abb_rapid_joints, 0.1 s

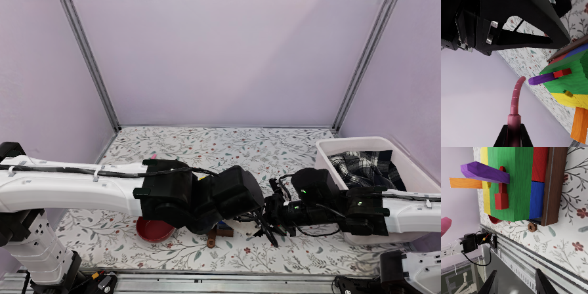R joints 63 67 36 -6 -10 76, 128 -73 152, 22 79 -58, -2 -59 -81, 39. L joints -85 100 91 -46 -46 74, 152 -17 252, 76 -35 -55, -22 66 -72, 13. Camera -172 9 649, 77 2 -64, 2 -100 -1
T_ROB_R: MoveAbsJ [63.3,66.7,35.7,-5.7,-9.7,75.8], vmax, fine, tool0;
T_ROB_R: g_MoveTo 38.7;
T_ROB_L: MoveAbsJ [-84.8,99.8,90.7,-45.9,-46.3,74.3], vmax, fine, tool0;
T_ROB_L: g_MoveTo 13.0;

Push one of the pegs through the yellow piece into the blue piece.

T_ROB_R: MoveAbsJ [67.1,66.1,24.3,22.4,-1.9,72.3], vmax, fine, tool0;
T_ROB_R: g_MoveTo 39.9;
T_ROB_L: MoveAbsJ [-79.7,86.4,78.6,-40.6,-34.7,70.5], vmax, fine, tool0;
T_ROB_L: g_MoveTo 0.0;
